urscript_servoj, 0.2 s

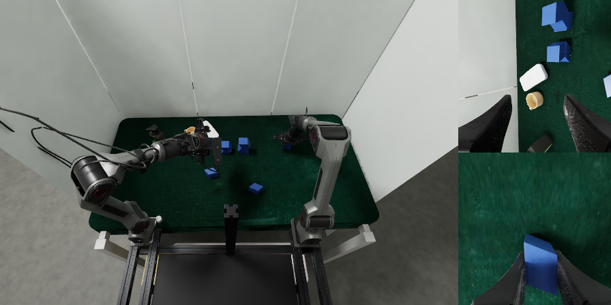R joints 1 120 -71 -1 31 1, 426 -301 33, 25 1 -97, 0 -100 -1, 30. L joints -49 83 -53 41 30 17, 301 73 225, 67 -23 -70, -73 -2 -69, 59. Camera -242 -12 941, 56 0 -83, 0 -100 0
servoj([0.0185, 2.0937, -1.2330, -0.0209, 0.5406, 0.0216]) # right
rq_move(180) # right
servoj([-0.8525, 1.4455, -0.9275, 0.7109, 0.5277, 0.2973]) # left
rq_move(104) # left

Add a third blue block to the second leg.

servoj([0.0186, 2.1079, -1.2227, -0.0358, 0.5068, 0.0294]) # right
rq_move(207) # right
servoj([-0.7150, 1.3352, -0.8088, 0.3643, 0.5130, 0.1814]) # left
rq_move(103) # left
